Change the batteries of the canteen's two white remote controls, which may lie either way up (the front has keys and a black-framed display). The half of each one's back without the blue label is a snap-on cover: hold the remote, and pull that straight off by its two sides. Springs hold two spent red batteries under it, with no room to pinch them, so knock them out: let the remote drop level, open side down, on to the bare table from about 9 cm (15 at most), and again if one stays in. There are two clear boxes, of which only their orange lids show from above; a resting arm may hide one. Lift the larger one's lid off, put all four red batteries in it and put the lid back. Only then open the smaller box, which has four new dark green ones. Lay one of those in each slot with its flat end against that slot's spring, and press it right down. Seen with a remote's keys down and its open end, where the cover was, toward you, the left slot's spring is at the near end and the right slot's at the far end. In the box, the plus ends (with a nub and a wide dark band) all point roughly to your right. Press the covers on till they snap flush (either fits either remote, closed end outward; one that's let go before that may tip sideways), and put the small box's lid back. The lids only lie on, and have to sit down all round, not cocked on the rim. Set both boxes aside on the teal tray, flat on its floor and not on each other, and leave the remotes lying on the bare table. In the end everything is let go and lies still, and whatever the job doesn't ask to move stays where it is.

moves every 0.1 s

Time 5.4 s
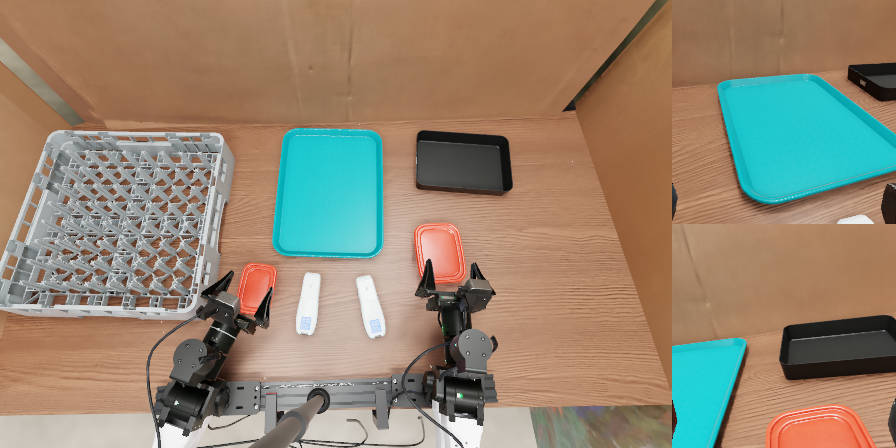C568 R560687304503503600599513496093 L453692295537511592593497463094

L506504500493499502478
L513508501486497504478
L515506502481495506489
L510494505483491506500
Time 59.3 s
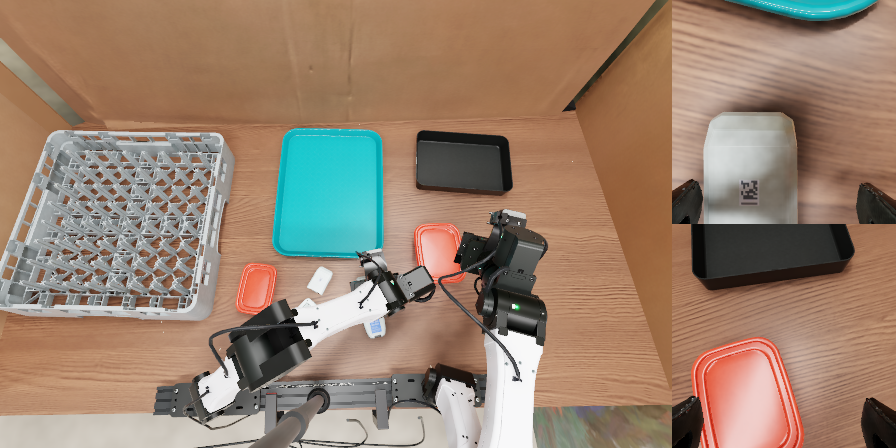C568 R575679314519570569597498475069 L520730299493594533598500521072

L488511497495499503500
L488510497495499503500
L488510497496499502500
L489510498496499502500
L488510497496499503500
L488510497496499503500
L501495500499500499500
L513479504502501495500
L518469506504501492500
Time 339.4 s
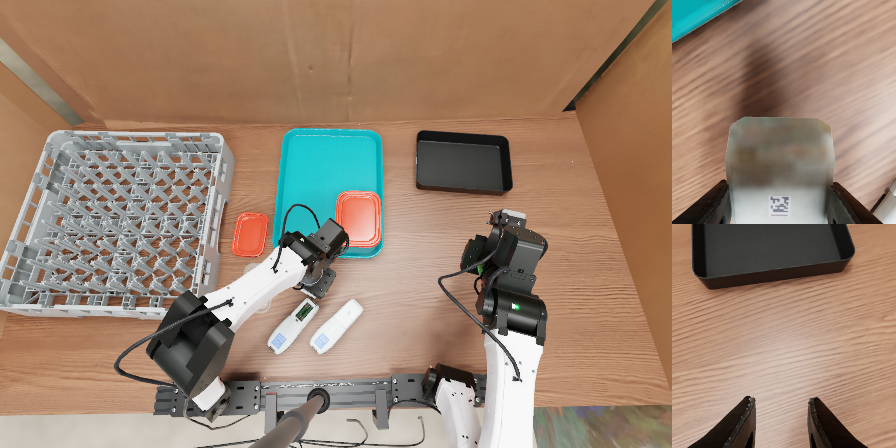C568 R575679314519570569597498475021 L483723299501600500586499449044

L486484464500510500490
L487487467501510500490
L488487469501510500490
L492487474501509499490
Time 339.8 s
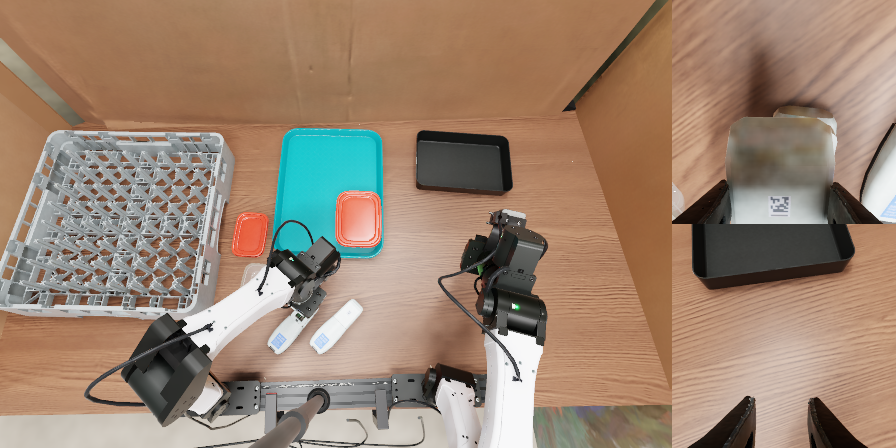C568 R575679314519570569597498475021 L478722289499600498582500443044

L494491479502507499490
L495494482502506499490
L496495485502505499490
L498494488502505499490
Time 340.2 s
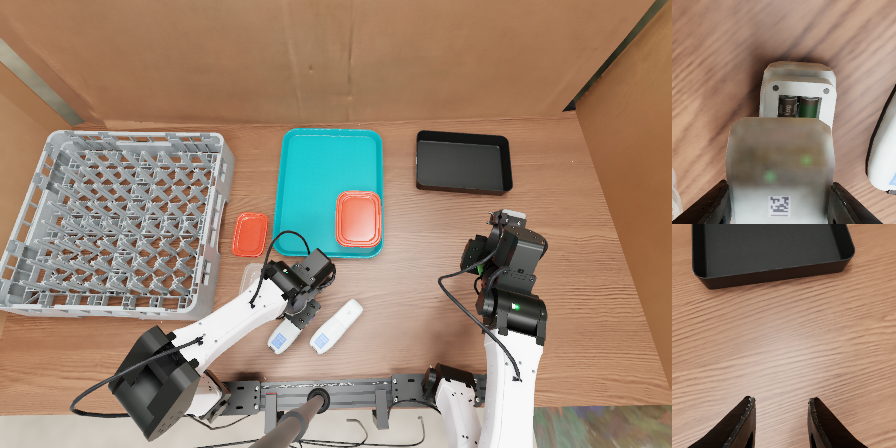C568 R575679314519570569597498475021 L475722283497600497579500439044

L500493491502504498490
L501493491503504498490
L500494491503504498490
L501494492503504498490
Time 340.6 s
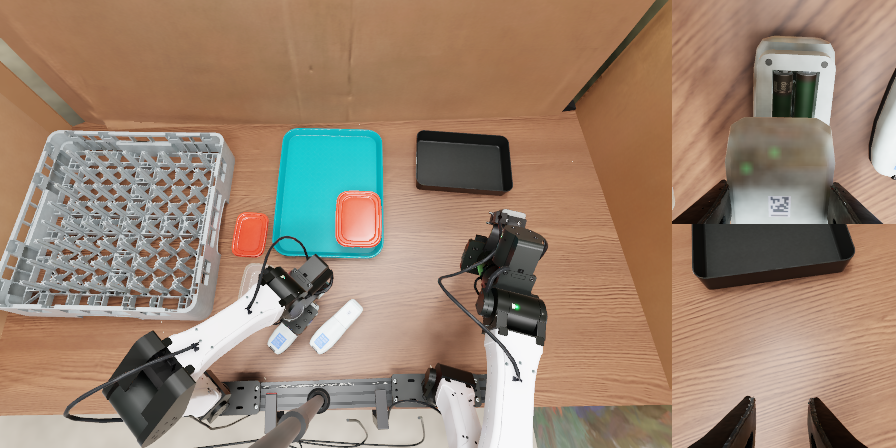C568 R575679314519570569597498475021 L473723280497600496578500437044

L502493495503504498490
L504492497503503497490
L505492499503503497490
L505492499503502497490
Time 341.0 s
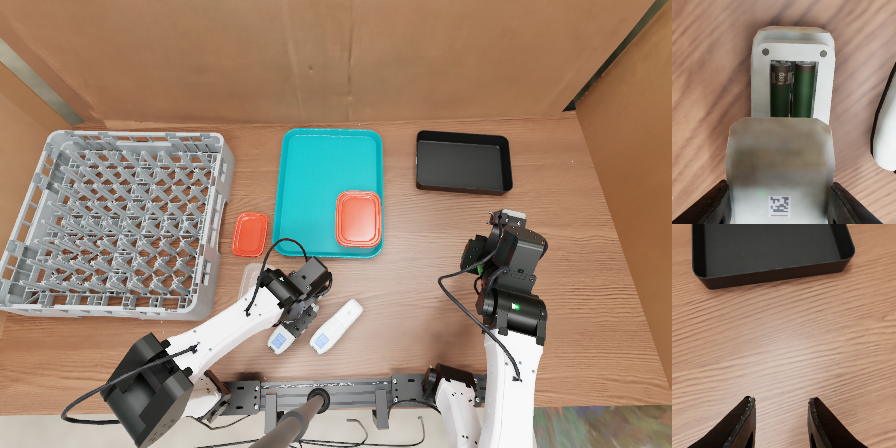C568 R575679314519570569597498475021 L473723279497600496577500436044

L505492499503502497490
L505492499503502497490
L504493500503502498490
L503496500
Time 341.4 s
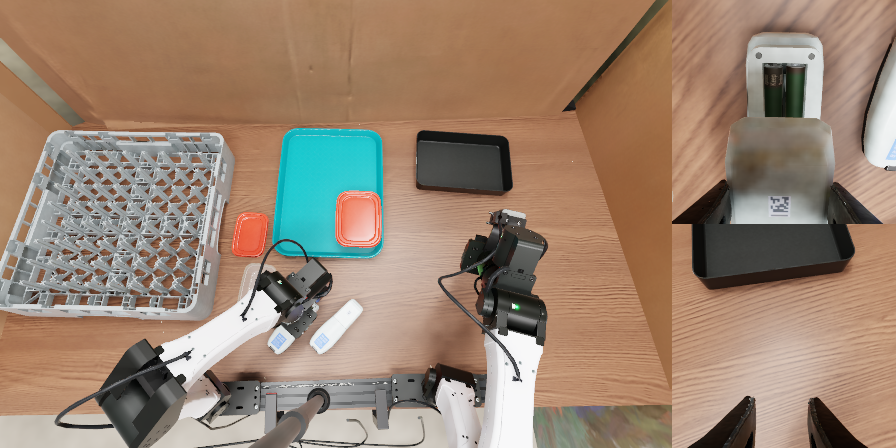C568 R575679314519570569597498475021 L474722279499600498576500435044

hold
hold
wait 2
L506503509501499499490
L510506515
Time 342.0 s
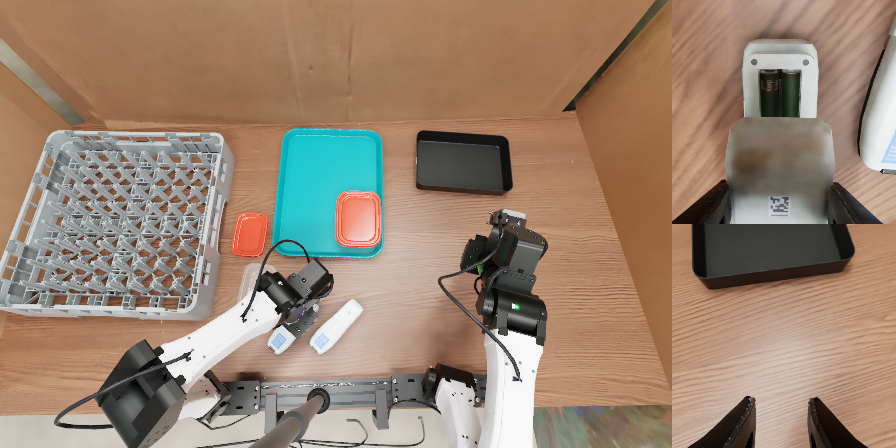C568 R575679314519570569597498475021 L475722280500600499576500435044

L510507516501498499490
L510510516
L510509516
L509509515
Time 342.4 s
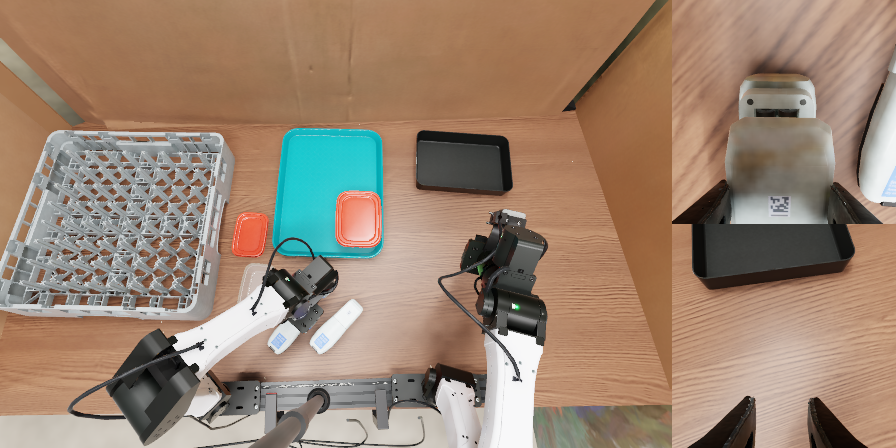C568 R575679314519570569597498475021 L478725282501600500576499435044

L506507512
L504507510
L503508509
L502509508
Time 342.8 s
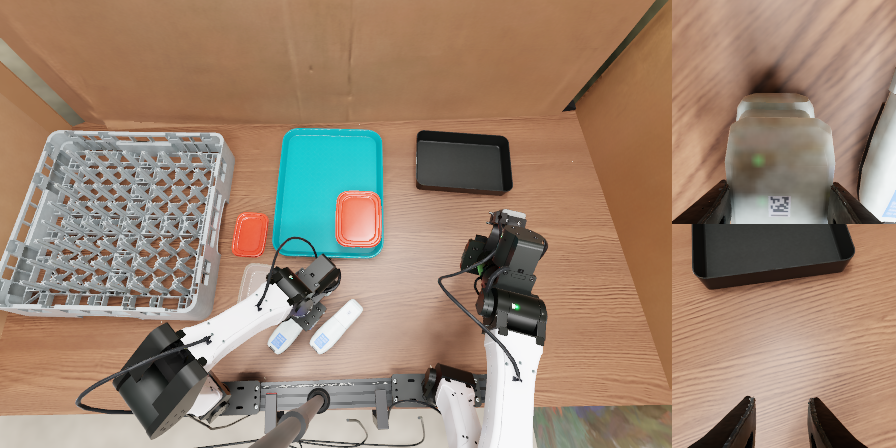C568 R575679314519570569597498475021 L479726284502600501576499435044

L501511506
L499512504
L497511503
L496509501
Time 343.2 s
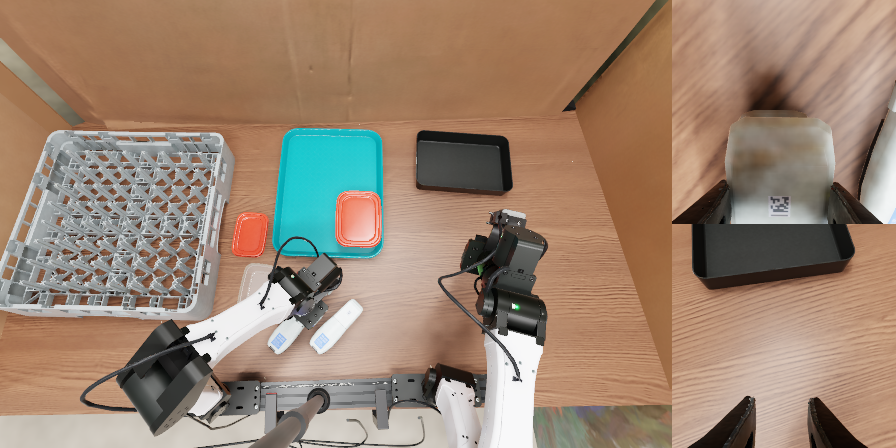C568 R575679314519570569597498475021 L480727285503600502576499435044

L495509500
L495508501
L495508501498499502490
L495508500
L495507501
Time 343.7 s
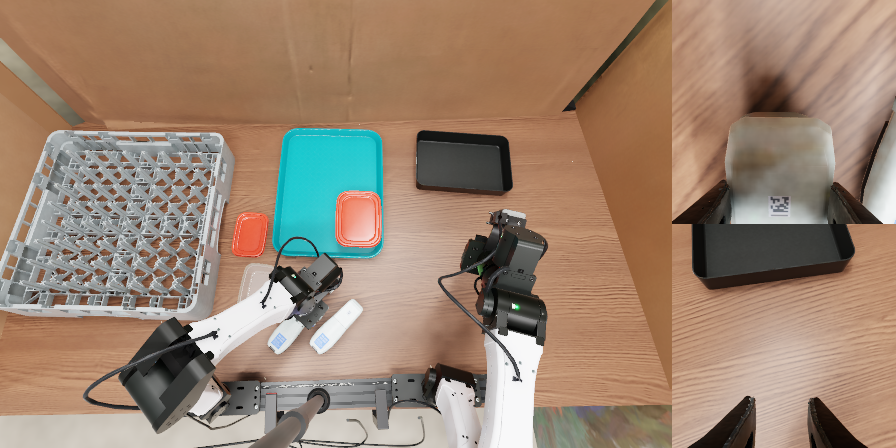C568 R575679314519570569597498475021 L480728285502600501576499435044

L496505500
L497503500
hold
hold
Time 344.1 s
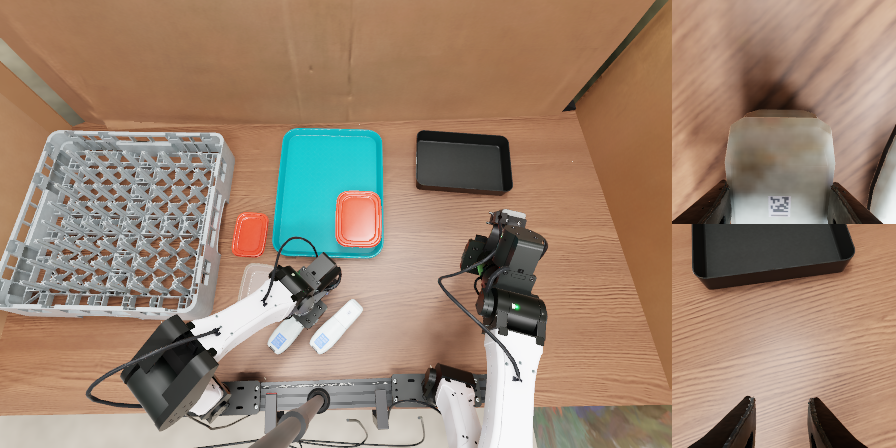C568 R575679314519570569597498475021 L479730285501600500576499435044

hold
hold
L500501500
L501502500
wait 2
L499502497499500501490
L497502495499500502490
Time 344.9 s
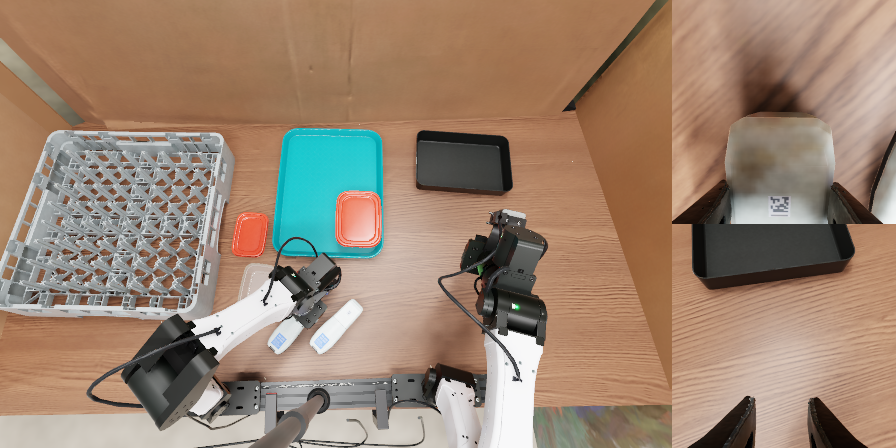C568 R575679314519570569597498475021 L479730285501600500576499435044

L496502493498500503490
L496502492498500503490
L494502492497500504490
L493502492497500504490
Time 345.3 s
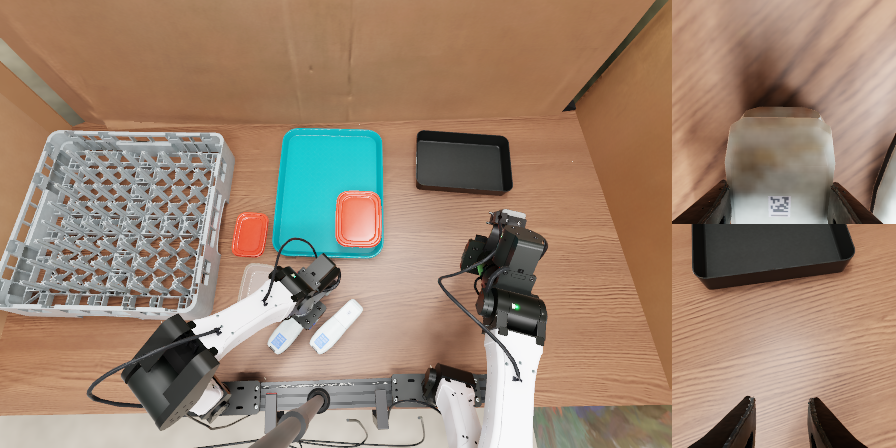C568 R575679314519570569597498475021 L479730285501600500576499435044

L492503491497500504490
L493503491497500504490
L492504490496500504490
L492504491496500504490
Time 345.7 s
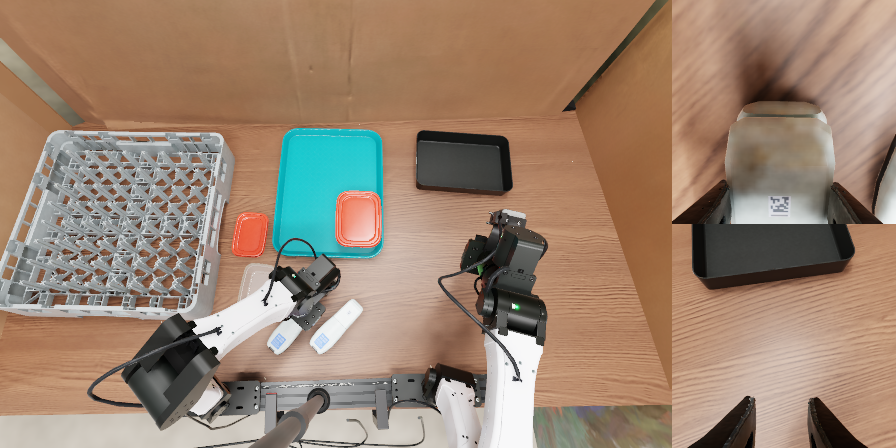C568 R575679314519570569597498475021 L478730284499600498576499435044

L492506491496500504490
L492507490496500505490
L491509488496500505490
L490511487495500506490
L488514487495500506490
L489513487495500506490
L487515486494500507490
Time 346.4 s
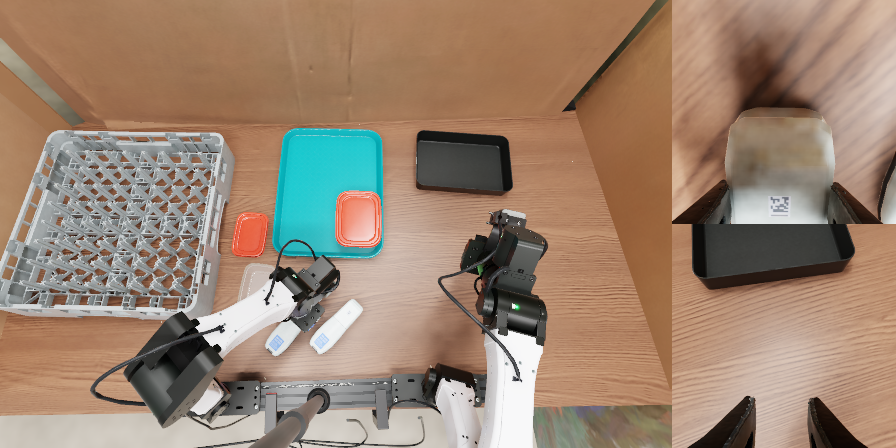C568 R575679314519570569597498475021 L477732283498600497576500435044

L488513487495500506490
L487515486495500507490
L486517484494500507490
L484519482493500508490
L482521481492500509490
L500500500500500500490
L500500500
L499501498
L500501497
L500501497
L500501497
L500501497
L500501497
L500501498
L500501498499501501521
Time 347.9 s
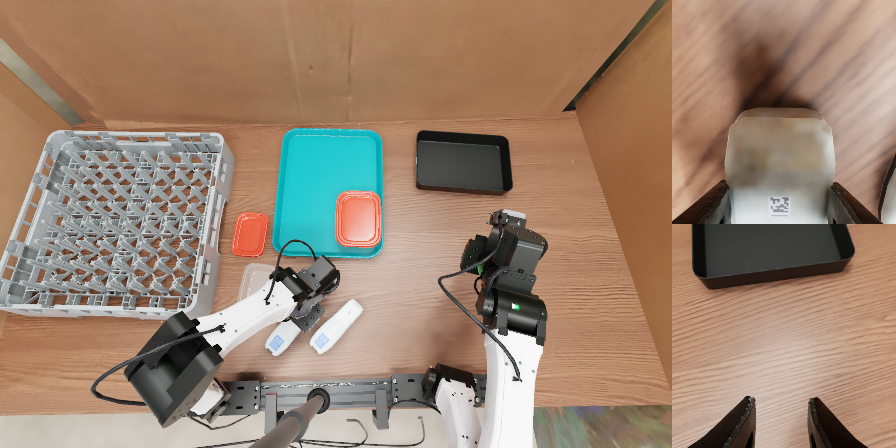C568 R575679314519570569597498475021 L477732283498600497576500435045

L500501497499501501521
L500501497499501501518
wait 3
L504493505502500498500
L510485510504500496500
L509477509504500496500
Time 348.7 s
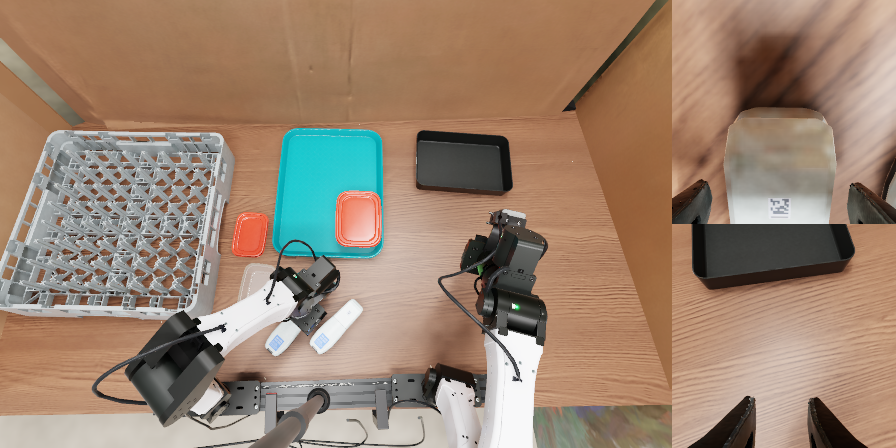C568 R575679314519570569597498475021 L477732283497600496576500435063

L509468509504500496500
L508460507506500494500
L507454506507500493500
L504452503507501493500
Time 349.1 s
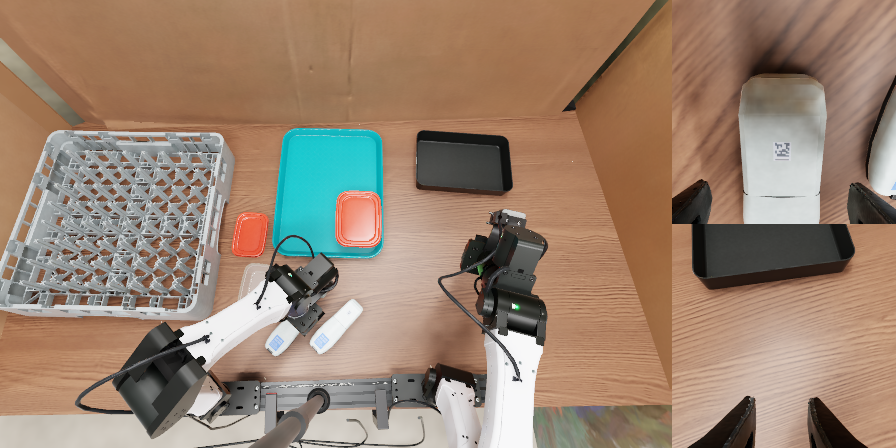C568 R575679314519570569597498475021 L476725282497600496576500435063

L504452502507501494500
L506464504506501494500
L509476506506500494500
L508484506505500495500
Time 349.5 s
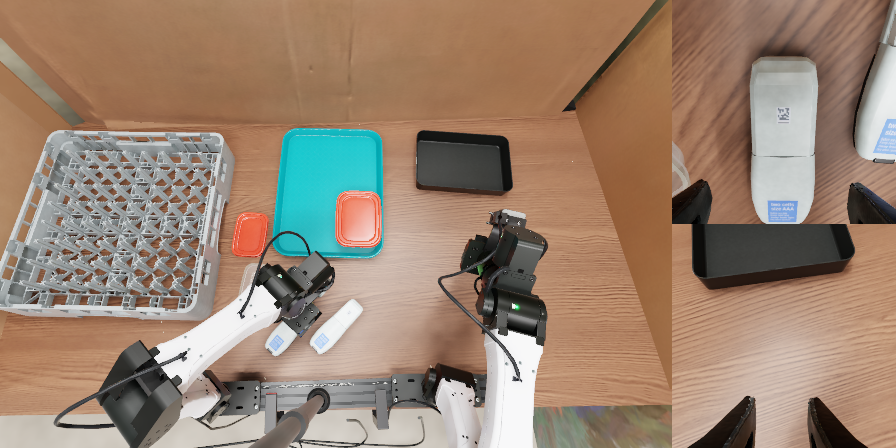C568 R575679314519570569597498475021 L475717281499600498576500435063

L507486505504500496500
L507486505504500496500
L507486505504500496500
L507488504504500497500
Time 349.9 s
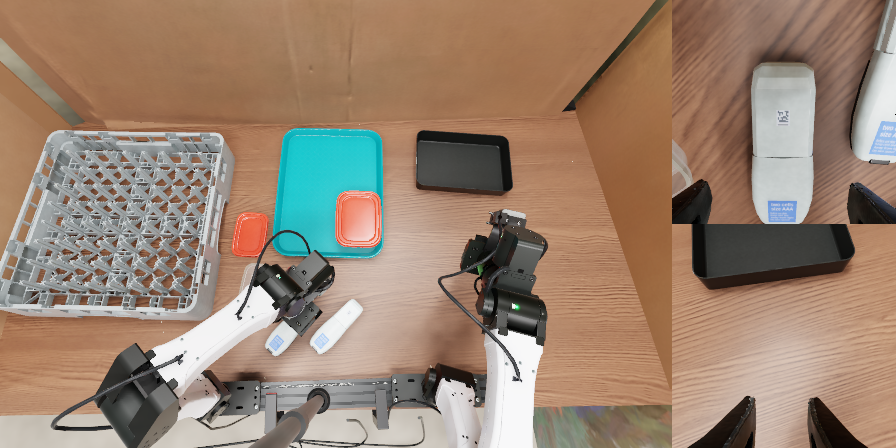C568 R575679314519570569597498475021 L476714282501600501576500435063

L505492503502500498500
L502497501
hold
hold
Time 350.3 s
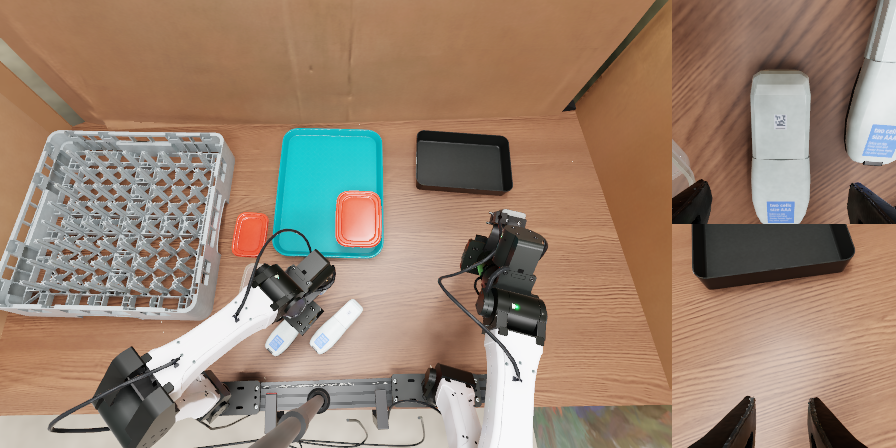C568 R575679314519570569597498475021 L477713282502600502575500434063

hold
L491500501502507501470
L482500502504514502470
L474500502506520503486
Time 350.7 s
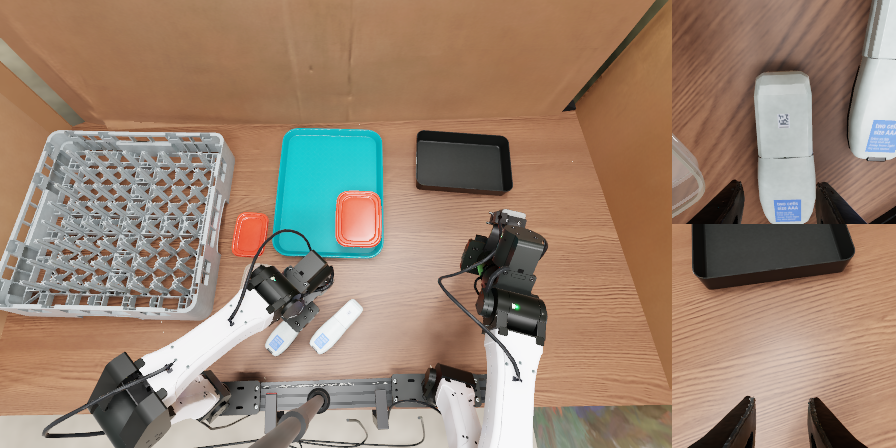C568 R575679314519570569597498475021 L476711283503600505571501429035

L468505500506524506500
L466508500505526507500
L467509501505527507500
L468508502506527507500
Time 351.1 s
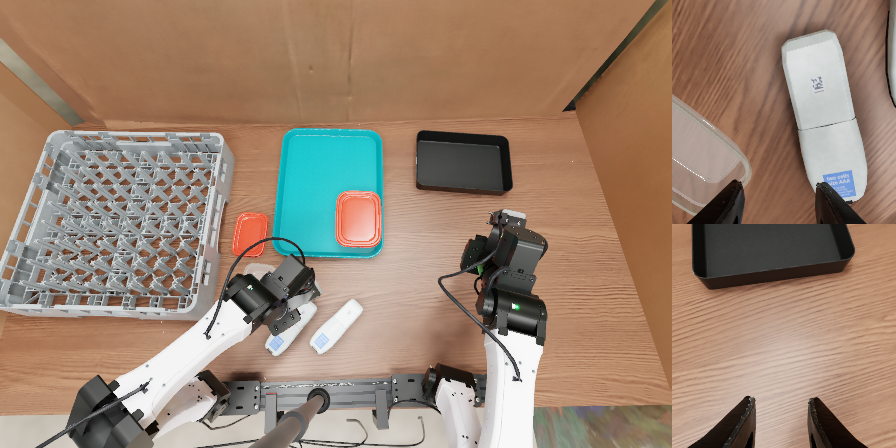C568 R575679314519570569597498475021 L467711283501599512552509415034

L469508502506528507500
L469508501506528507500
L469508501505528507500
L469509500505528507500
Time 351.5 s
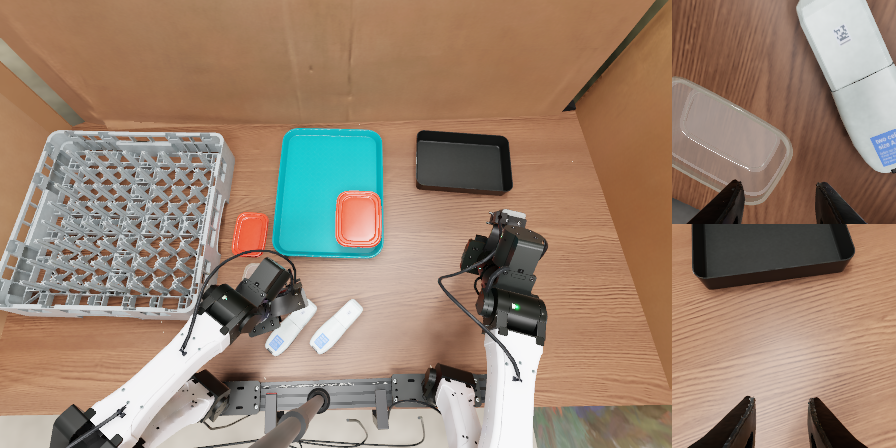C568 R575679314519570569597498475021 L459710284501598519533517407034

L470509500505528507500
L479510498503522507500
L482511498502520506500
L482513498501518505500
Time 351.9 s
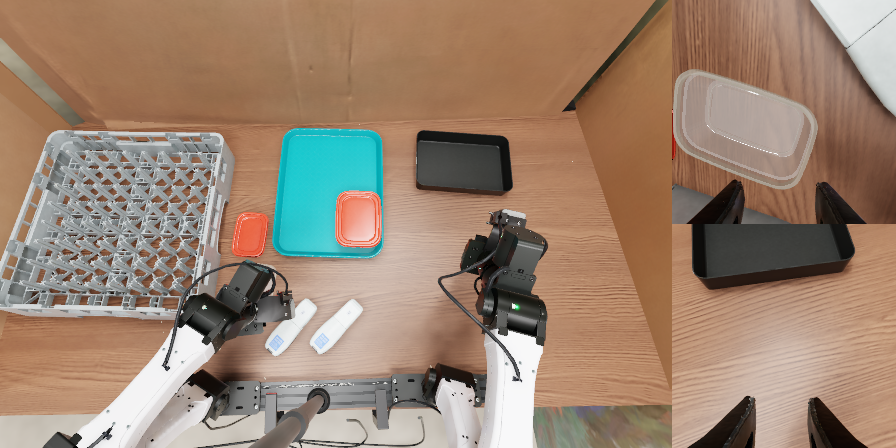C568 R575679314519570569597498475021 L452710284502597526509525404034

L481513497501517505500
L488511496499513504500
L492513496499511503500
L492516496498509502500
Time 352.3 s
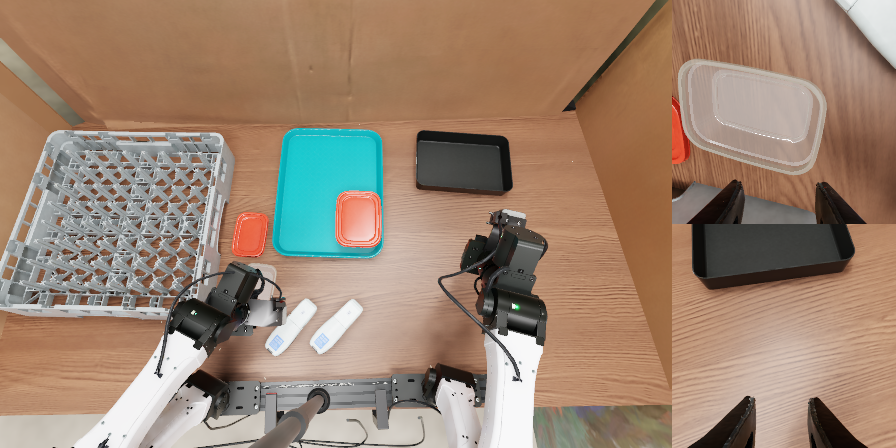C568 R575679314519570569597498475021 L448710285501596529497529404034

L491518495498508502500
L492518495498508501500
L493518495498508501500
L495516494498507500500
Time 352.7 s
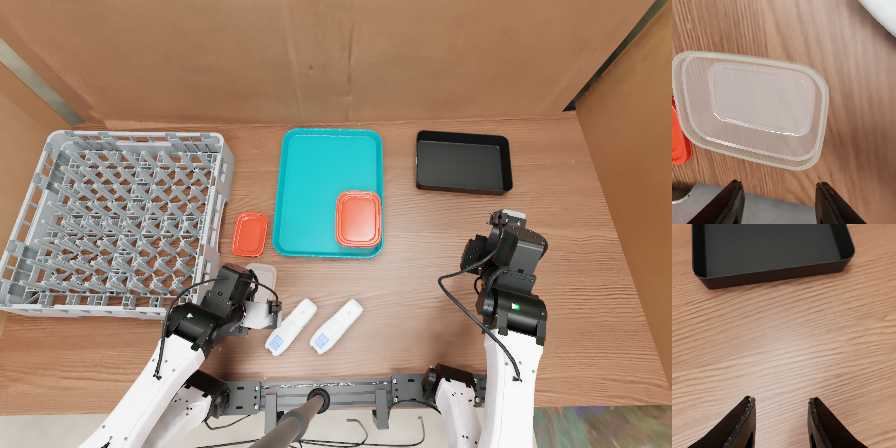C568 R575679314519570569597498475021 L446712285501595530492530405034

L498514494497505500500
L500512494496503499500
L500511494496502499500
L500511494496501499500
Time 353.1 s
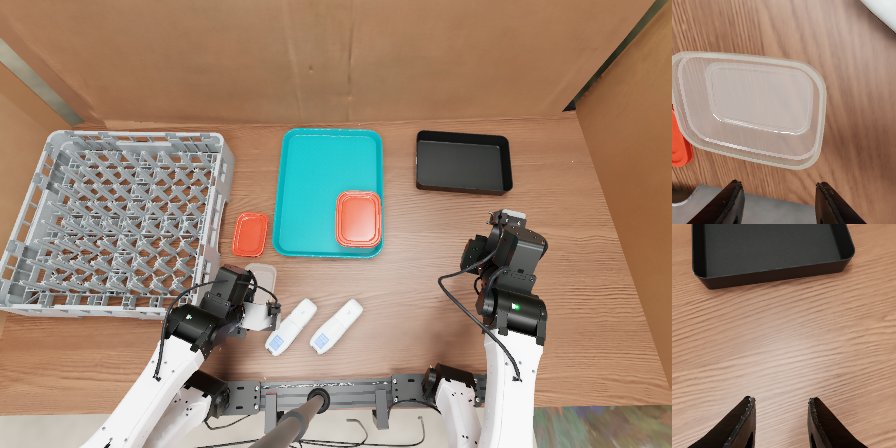C568 R575679314519570569597498475021 L445713285501595530488530405034

L500511495496501498500
L500510495497501499500
L500507496
L501504498
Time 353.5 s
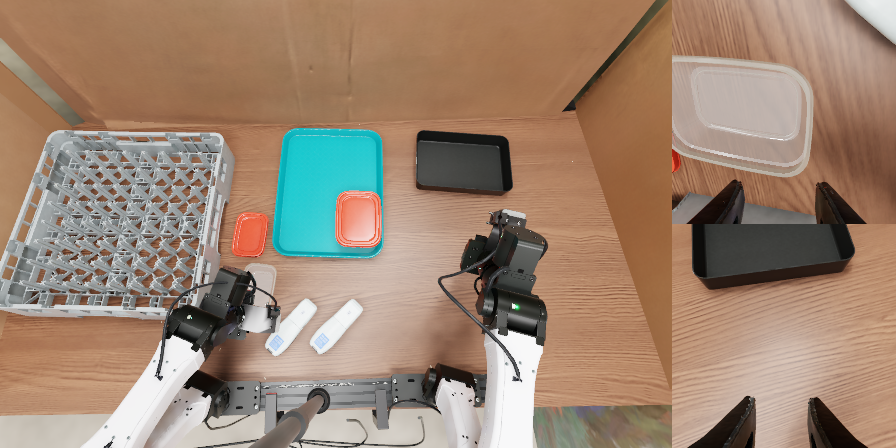C568 R575679314519570569597498475021 L445715284502596528488528405034

L501502500
hold
hold
hold
L501513499
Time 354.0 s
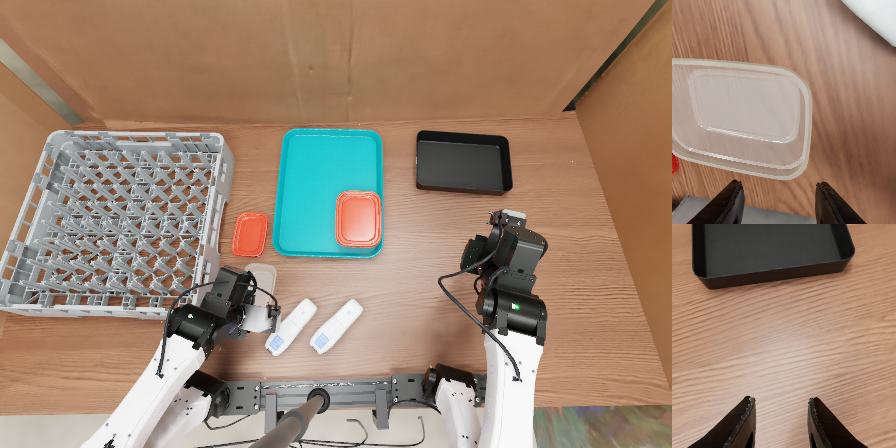C568 R575679314519570569597498475021 L446716284503596528488528405034

L501523499
L500522497
L499519497
L500516499
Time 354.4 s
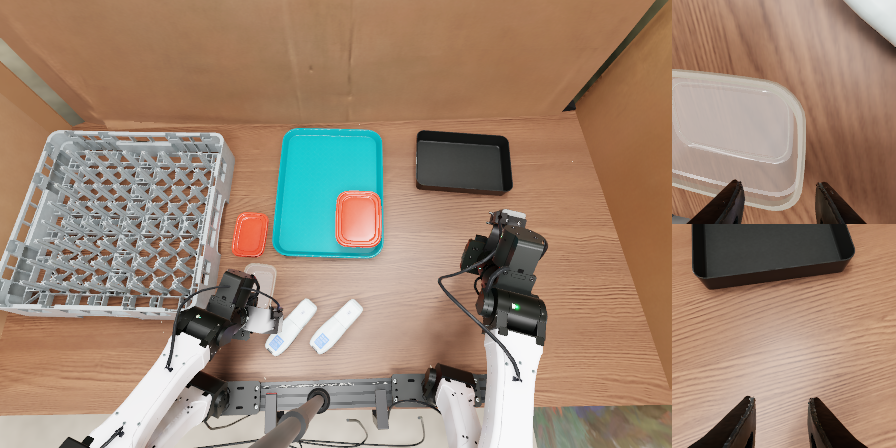C568 R575679314519570569597498475021 L446723284503596528488528405034

L500516498
L500514498
L500511499
L500510499
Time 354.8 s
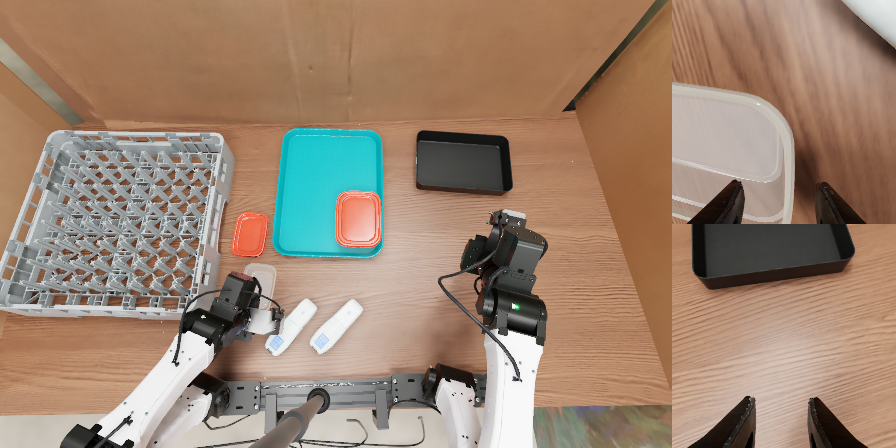C568 R575679314519570569597498475021 L446728284503596528488528405034

L500506499
L500506499
L500507499
L500508499
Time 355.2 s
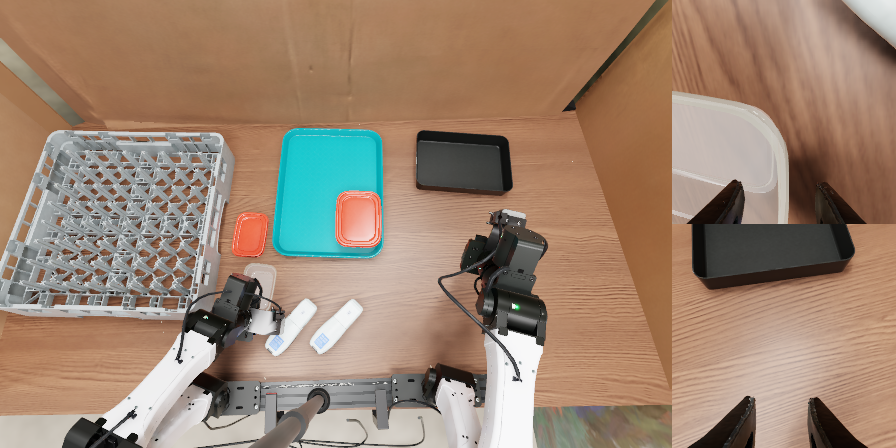C568 R575679314519570569597498475021 L446731284503596528488528405034

L500507498
L500503499
hold
hold
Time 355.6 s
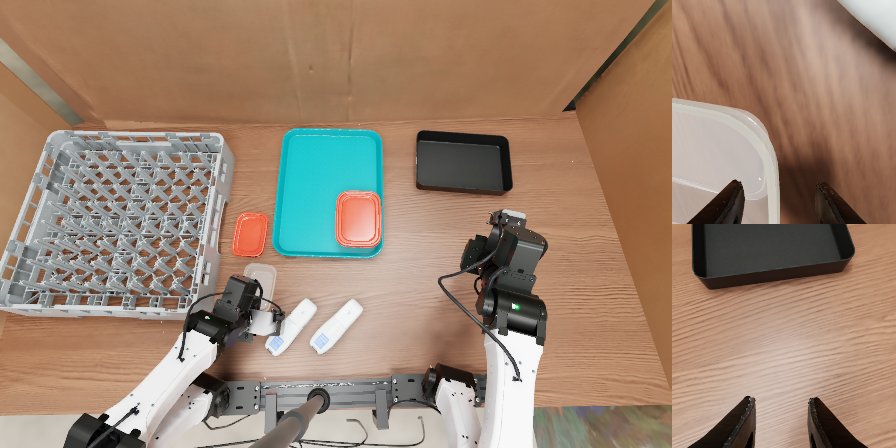C568 R575679314519570569597498475021 L446732283502596527488528405034

hold
L501500500500500500466
L501500500500500500466
L500500500500500500488
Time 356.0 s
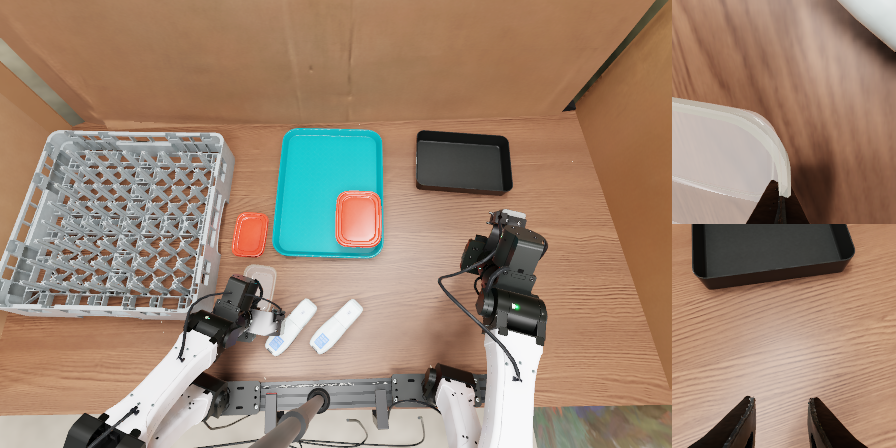C568 R575679314519570569597498475021 L446732283503596528488528405001

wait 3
L503492506502500499500
L505484511505500498500
L505476511505500498500
L505467510505500498500
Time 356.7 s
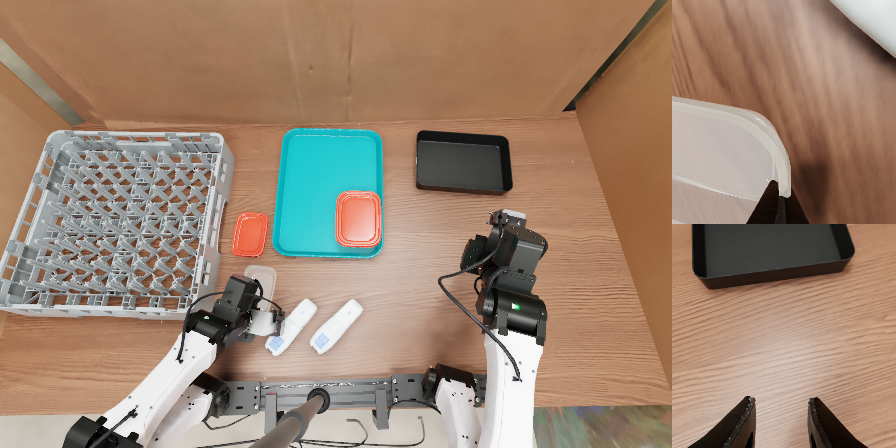C568 R575679314519570569597498475021 L446731283502596527488527405001

L509455518506500498500
L513447526506499498500
L519453537506498498500
L522465541504497498500
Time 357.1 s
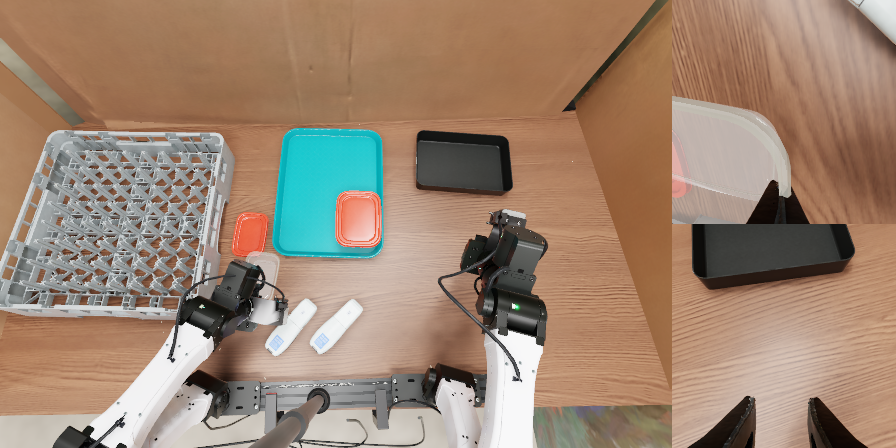C568 R575679314519570569597498475021 L450717290504596529488529405001

L517478533502497499500
L517484533502496500500
L520487537502496500500
L523489543502496501500
